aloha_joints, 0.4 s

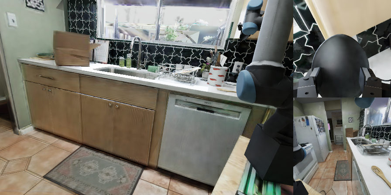R joints -193 -75 91 -169 -99 23, 751 -76 446, 82 -35 -45, -50 -82 -28, 41. Camera -536 486 263, 94 11 -33, 15 -98 10
[-3.368, -1.309, 1.586, -2.948, -1.731, 0.404, 0.49]

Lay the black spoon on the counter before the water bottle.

[-3.547, -1.372, 1.568, -2.594, -1.451, -0.195, 0.02]
